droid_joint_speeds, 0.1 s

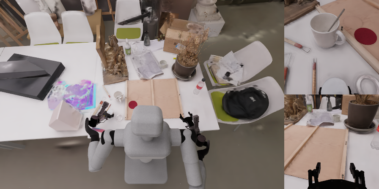R joints -66 9 34 -126 29 -6 33, 249 -336 162, 93 23 -29, 23 -97 -3, 71. L joints 32 25 -24 -111 4 34 -52, 321 342 32, 56 -32 -77, -51 -86 -1, 59. Camera -181 23 1357, 47 0 -88, -1 -100 -1

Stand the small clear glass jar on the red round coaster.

[0.00, 0.00, 0.00, 0.00, 0.00, 0.00, 0.00, 0.00, 0.02, 0.03, -0.08, -0.29, -0.01, 0.25, -0.09, 0.38]
